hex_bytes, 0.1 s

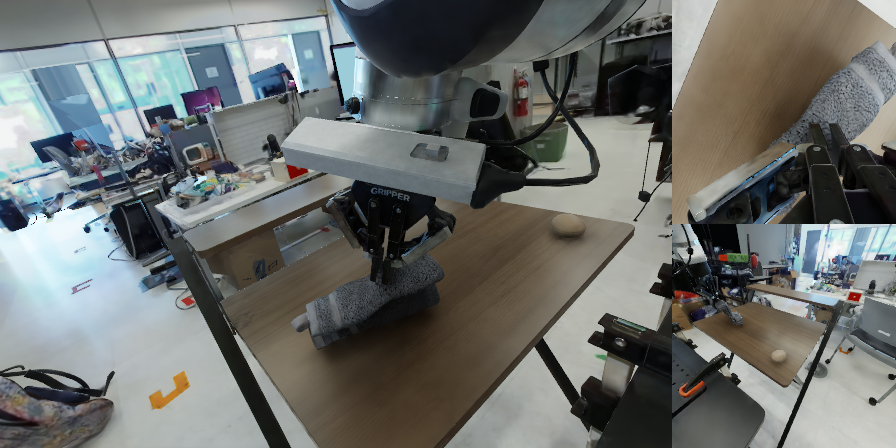R 9 208 318, -24 97 11, -87 -26 42, 9. Camera 341, -9 40 91, 98 21 0

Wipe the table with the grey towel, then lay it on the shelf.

79A83A76A7ED7E085AFF8
